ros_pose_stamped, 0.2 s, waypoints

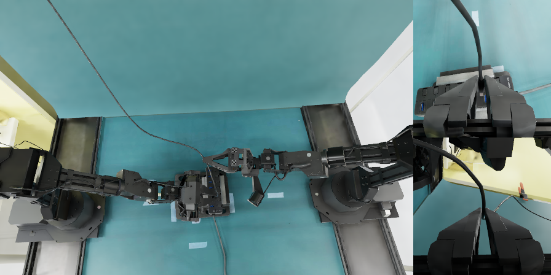R 67 2 268, 13 99 -8, -19 10 98, 3. L -1 -15 110, -1 -84 -54, -99 10 -14, 7. Camera -172 16 917, 43 -2 -90, -6 -100 0
right_pose: {position: {x: 0.0669, y: 0.0022, z: 0.2684}, orientation: {x: -0.029, y: 0.734, z: 0.669, w: 0.113}}
right_gripper: {position: 0.0029}
left_pose: {position: {x: -0.0012, y: -0.0154, z: 0.1096}, orientation: {x: 0.565, y: -0.672, z: 0.365, w: 0.310}}
left_gripper: {position: 0.0068}

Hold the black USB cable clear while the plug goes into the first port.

right_pose: {position: {x: 0.0605, y: -0.0006, z: 0.2567}, orientation: {x: -0.029, y: 0.739, z: 0.663, w: 0.114}}
right_gripper: {position: 0.0000}
left_pose: {position: {x: -0.0080, y: -0.0164, z: 0.1058}, orientation: {x: 0.560, y: -0.678, z: 0.365, w: 0.304}}
left_gripper: {position: 0.0000}
